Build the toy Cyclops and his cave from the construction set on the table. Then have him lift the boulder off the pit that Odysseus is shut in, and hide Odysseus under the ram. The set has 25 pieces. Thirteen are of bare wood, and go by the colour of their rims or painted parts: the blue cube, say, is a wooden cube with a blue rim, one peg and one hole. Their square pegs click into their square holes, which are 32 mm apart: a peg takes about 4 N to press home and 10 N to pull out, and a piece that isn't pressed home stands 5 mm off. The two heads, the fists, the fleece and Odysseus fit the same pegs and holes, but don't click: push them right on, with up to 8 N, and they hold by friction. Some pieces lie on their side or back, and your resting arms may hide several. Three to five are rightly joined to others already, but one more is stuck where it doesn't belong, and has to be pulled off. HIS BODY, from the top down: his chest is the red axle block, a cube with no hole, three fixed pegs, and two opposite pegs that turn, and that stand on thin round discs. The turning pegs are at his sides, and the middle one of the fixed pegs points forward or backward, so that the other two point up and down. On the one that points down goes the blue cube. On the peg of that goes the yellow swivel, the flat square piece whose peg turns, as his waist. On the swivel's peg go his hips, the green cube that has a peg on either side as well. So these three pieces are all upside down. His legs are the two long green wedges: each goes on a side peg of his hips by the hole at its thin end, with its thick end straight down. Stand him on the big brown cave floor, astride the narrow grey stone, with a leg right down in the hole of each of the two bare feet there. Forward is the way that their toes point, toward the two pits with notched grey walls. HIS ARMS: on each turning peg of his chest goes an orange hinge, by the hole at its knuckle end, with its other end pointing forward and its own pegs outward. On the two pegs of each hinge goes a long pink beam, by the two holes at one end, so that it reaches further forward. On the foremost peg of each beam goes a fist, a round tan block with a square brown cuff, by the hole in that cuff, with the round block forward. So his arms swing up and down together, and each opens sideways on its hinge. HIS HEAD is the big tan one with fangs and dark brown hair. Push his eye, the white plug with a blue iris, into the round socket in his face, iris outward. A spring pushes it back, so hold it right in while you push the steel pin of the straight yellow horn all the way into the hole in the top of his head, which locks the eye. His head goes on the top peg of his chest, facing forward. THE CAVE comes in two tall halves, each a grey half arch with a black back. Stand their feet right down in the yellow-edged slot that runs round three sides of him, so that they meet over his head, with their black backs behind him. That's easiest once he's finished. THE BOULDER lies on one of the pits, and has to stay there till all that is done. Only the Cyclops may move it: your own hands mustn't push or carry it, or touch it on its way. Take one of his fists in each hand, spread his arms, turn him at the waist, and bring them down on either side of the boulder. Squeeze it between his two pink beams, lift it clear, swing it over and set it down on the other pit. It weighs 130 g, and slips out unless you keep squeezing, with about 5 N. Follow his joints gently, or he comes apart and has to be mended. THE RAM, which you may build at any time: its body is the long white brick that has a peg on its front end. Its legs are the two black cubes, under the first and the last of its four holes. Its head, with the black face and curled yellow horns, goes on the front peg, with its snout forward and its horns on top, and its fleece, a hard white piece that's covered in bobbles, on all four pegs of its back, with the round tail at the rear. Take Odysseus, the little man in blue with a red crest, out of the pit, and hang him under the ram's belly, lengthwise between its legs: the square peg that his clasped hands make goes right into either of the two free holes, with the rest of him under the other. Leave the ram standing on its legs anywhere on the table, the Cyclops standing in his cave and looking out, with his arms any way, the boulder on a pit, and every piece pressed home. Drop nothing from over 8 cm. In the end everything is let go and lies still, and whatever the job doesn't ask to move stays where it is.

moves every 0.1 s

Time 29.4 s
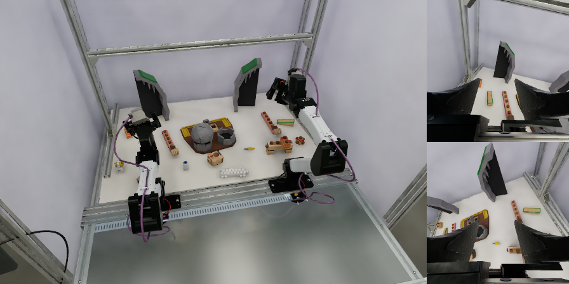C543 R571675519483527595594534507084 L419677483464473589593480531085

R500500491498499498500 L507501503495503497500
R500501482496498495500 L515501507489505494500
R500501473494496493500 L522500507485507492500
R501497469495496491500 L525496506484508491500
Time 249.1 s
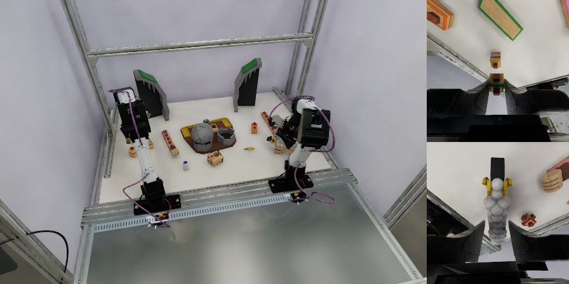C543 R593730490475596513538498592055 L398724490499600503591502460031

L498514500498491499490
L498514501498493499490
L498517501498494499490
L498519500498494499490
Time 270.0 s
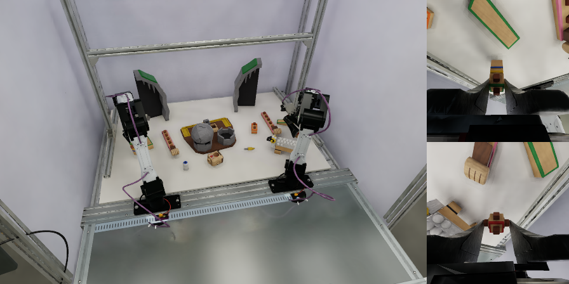C543 R608733514486595527577493564057 L401731490511599500594490468031

R471475502506483500490 L551450504515498486490
R470477501506482500490 L555454502515498484490
R467478501506481500490 L559457501514497481490
R459471502509477500490 L568455500515497478490
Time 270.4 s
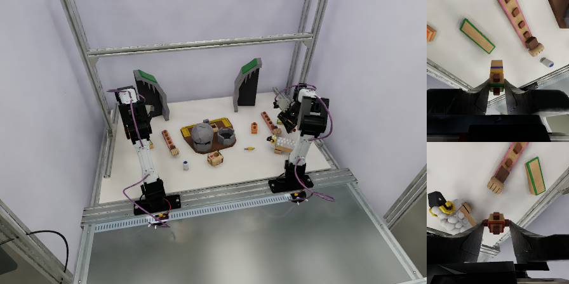C543 R597724515481592533563486577057 L415720493524596515593481470031

R454464504512475500490 L573449501518497477490
R469473503509482500490 L558457500514498482490
R470473505509483500490 L557457502515497481490
R468473506509481499490 L558457504516497480490
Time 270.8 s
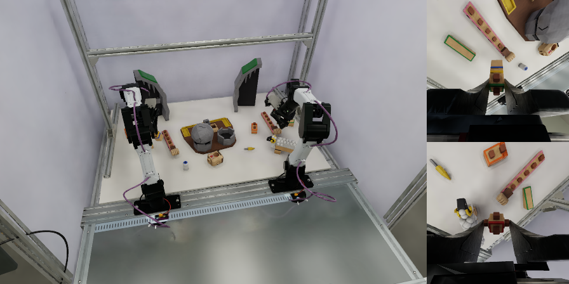C543 R587717514475589538548478585057 L428711493536590525591471470031

R460467507511478499490 L566454504518497478490
R455460507514475499490 L570447505521497477490
R456459507515475499490 L570443506522497476490
R457460507514476499490 L567445507521497475490
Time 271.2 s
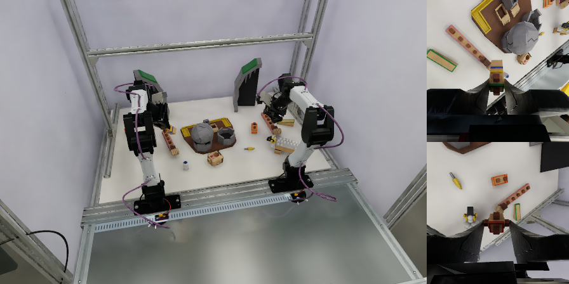C543 R573706515465584542526465590057 L447702493551577539586459470031

R456461507514476499490 L565446507520498475490
R456462507513476499490 L562448507520498476490
R456461507514475499490 L560447506520498477490
R458462506514476499490 L555447505520498479490
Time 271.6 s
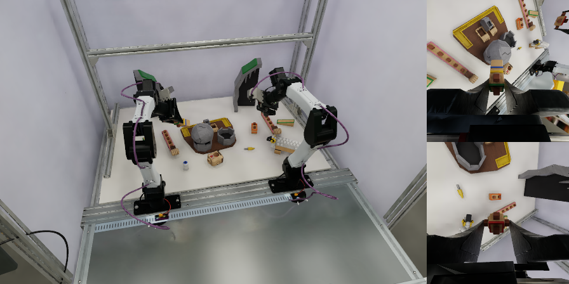C543 R560695516456578544504453588057 L462694495561561550579448468031

R459464507513477498490 L551446505520499480490
R468474506510482498490 L540452505517500483490
R468476507509482498490 L538454504517500484490
R466477508509482498490 L538454503517499484490
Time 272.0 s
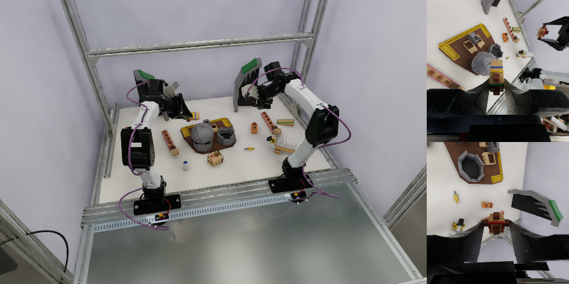C543 R551686516448573544488443581057 L473687496567548557572440465031

R469480508508484498490 L534457500516500487490
R465477508509482498490 L535453501518499486490
R464476507510481498490 L535449503519497485490
R468478508509483499490 L530455502518497487490
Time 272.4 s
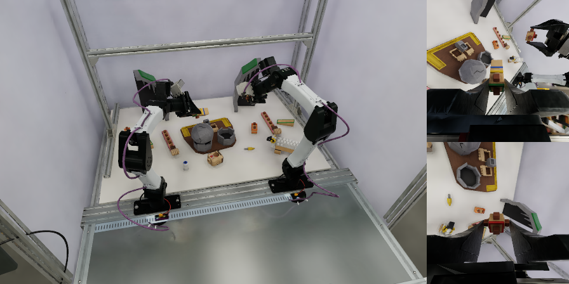C543 R542679517442570541475436573057 L484683497571536560566436461031

R464476507510482499490 L534450501519497485490
R461474506511480498490 L536445502521496483490
R459474505511480498490 L537445502520496483490
R462479504509482498490 L533446501519496484490
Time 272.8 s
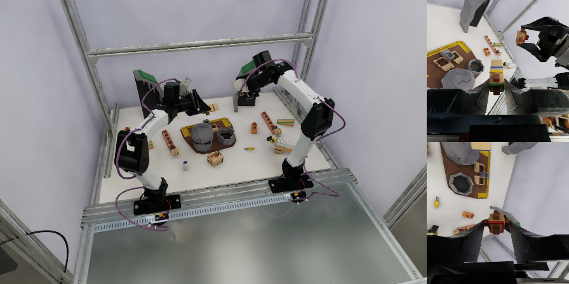C543 R532670518435566538463429560057 L494677498573524564560433457031

R471487502507486498490 L524447503518495485490
R477491502505490498490 L517454503515496487490
R480494501504492499490 L514462502513497490490
R482495501503494499490 L513467502511498491490
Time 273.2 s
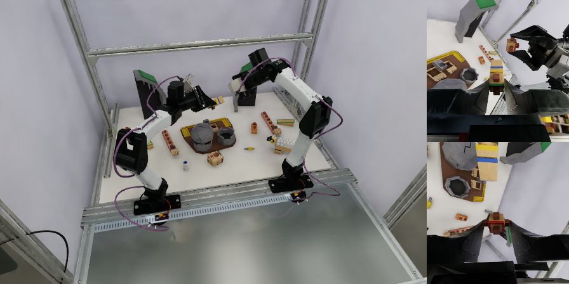C543 R527667517433565535457427553057 L499672500572514568557432454031

R483496501502495499490 L512469500510499493490
R483496502502496499490 L512469499510499493490
R484497502502497499490 L511468498510499493490
R486498502502497499490 L512465498511500493490
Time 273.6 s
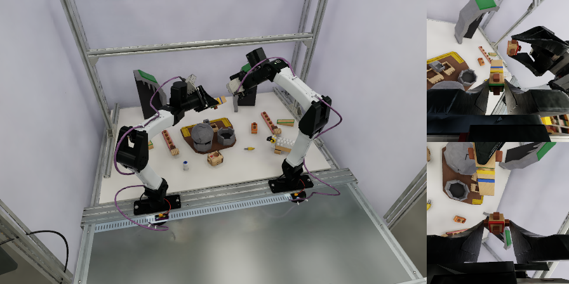C543 R523666514431564533455426550057 L502672501571513569557431455031

R488498504502498499490 L510464498511500493490
R490498506 L508464497511500493490
R492499508 L506463496511500493490
R493500508 L505461494512501493490
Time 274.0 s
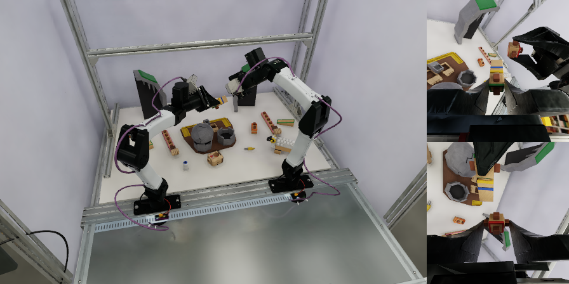C543 R522666514430564532455426549057 L503673502571513570557431455031

R494501508 L505462494511501493490
R494501508 L505463493511501494490
R494500508 L504464493511501494490
R494501508 L504464493510501494490
R494500508 L504464493510501494490
R494500508 L504465493510501494490
R494501508 L504465493510501494490
R494500508 L504465493511501494490
R494500508 L504465493511501494490
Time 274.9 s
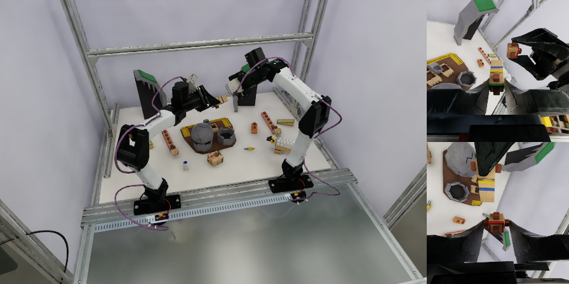C543 R522666514430564532454426549057 L503672503571512570556430455031

R494500508 L504465493510501494490
R494500508 L504466493510501494490
R494500508 L504466493510501495490
R494501507 L504466493510501495490
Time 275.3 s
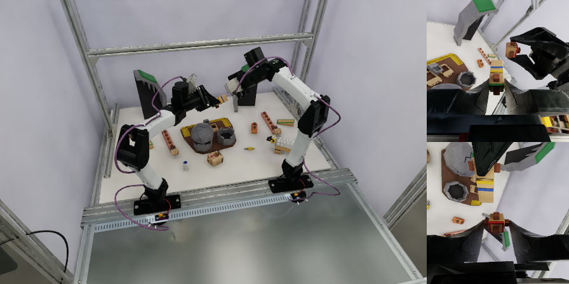C543 R521666515431565532454426550057 L503672503571512570556431455031

R496501505 L504466493510501495490
R498499503 L504466493510501495490
R499497502 L504466493510501495490
R499497502 L503467493510501495490
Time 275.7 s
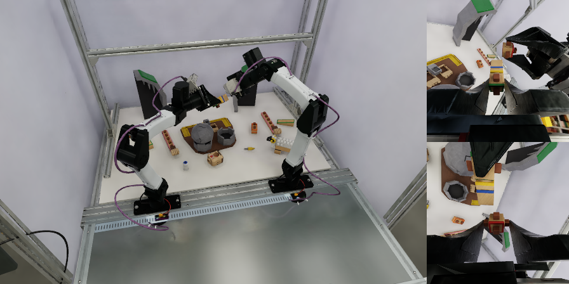C543 R521667515432565532453427550057 L504670502571510570555431453031

R499497501 L501470494509501495490
R499497501 L499477495507500496490
R499497501 L499485497504500497490
R499497501 L500490498
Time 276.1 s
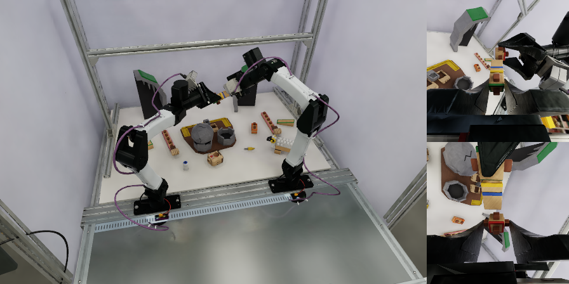C543 R521667515432565532453427549057 L505666502572504570553432449031

R499497501 L500491497
R499497501 L500492497
R499497501 L500492497
R499497501 L499492498
R499498501 L499492498
L499492498
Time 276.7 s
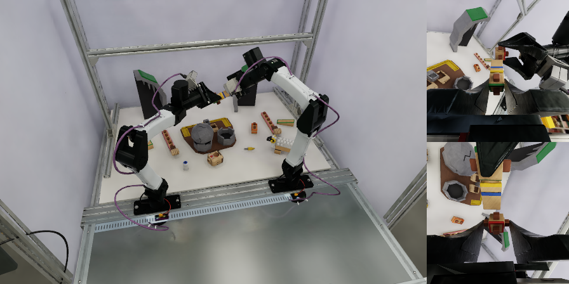C543 R521666515431565533454426549057 L505665501572504570553432449031

L499492498
L499492498
L499492498
L499492498
L499493498
L499495499
L500498499
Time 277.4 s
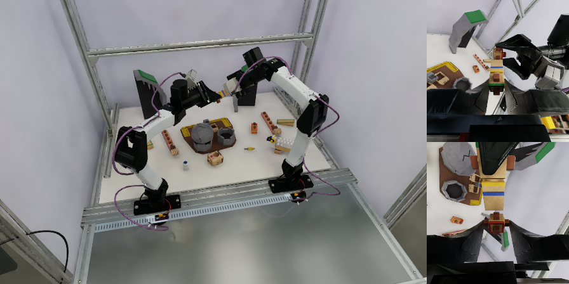C543 R520666516431565533454426549057 L505663501572502570552432448031

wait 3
R498501498
R496502496499500500490
R496502496
R496503495
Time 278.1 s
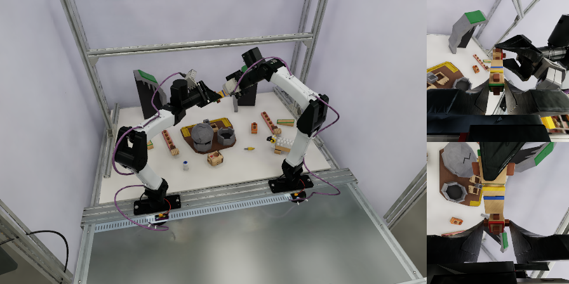C543 R519665515431564532453426548057 L505663501572502570552432448031

R497504495498502500490
R498504496497503500490
R500505497497503500490
R502505499497503500490
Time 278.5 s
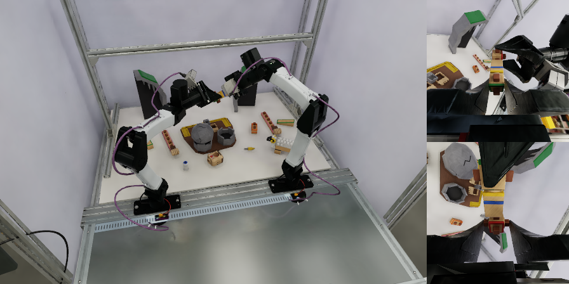C543 R518665514431564533453425547057 L505663501572502569552432448031

R502505500497503500490
R502505500497503500490
R502504500497502500490
R502504499497502500490
R501504499497502500490
R501504499497502500490
R502504499497502500490
R502504499497502500490
R502504499497502500490
R501504499497502500490
R501504499497502500490
R501504499497502500490
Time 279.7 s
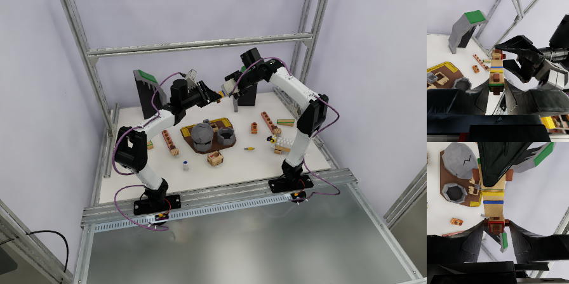C543 R518665514431564533453426548057 L505663501572502569552432448031

R501504499497502500490
R501504499
R501504499
R501504500
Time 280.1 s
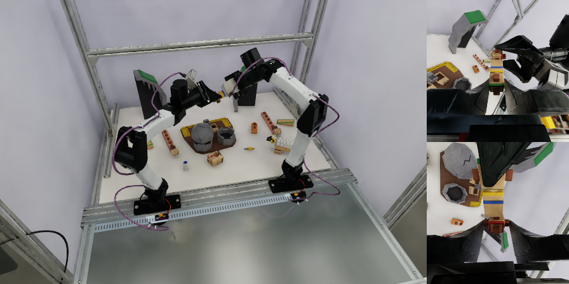C543 R518665514431564533454426548057 L505663501572502569552432448031

R501504499
R501504499
R501503499
R501503499
R501503499
R501503499
R501503499
